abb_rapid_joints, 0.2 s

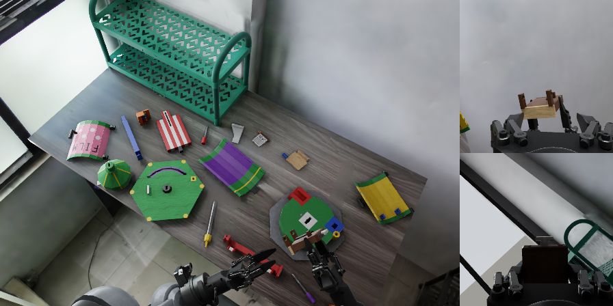R joints -67 57 -4 92 74 4 -48, 396 45 230, 46 84 30, 69 -11 -72, 60. L joints 92 -69 -20 -91 -72 -8 60, 321 100 199, 75 -54 39, -57 -20 80, 78. Camera 62 53 1073, 43 28 -86, 54 -84 0
T_ROB_R: MoveAbsJ [-67.4,57.2,-4.5,91.5,74.1,3.8,-47.5], vmax, fine, tool0;
T_ROB_R: g_MoveTo 59.9;
T_ROB_L: MoveAbsJ [92.2,-69.4,-20.5,-91.2,-72.0,-7.7,60.2], vmax, fine, tool0;
T_ROB_L: g_MoveTo 78.5;

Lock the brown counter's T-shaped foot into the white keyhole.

T_ROB_R: MoveAbsJ [-64.4,59.4,-5.5,86.3,79.4,-1.8,-54.9], vmax, fine, tool0;
T_ROB_R: g_MoveTo 19.3;
T_ROB_L: MoveAbsJ [92.2,-69.5,-20.6,-91.1,-72.1,-7.7,60.3], vmax, fine, tool0;
T_ROB_L: g_MoveTo 79.2;
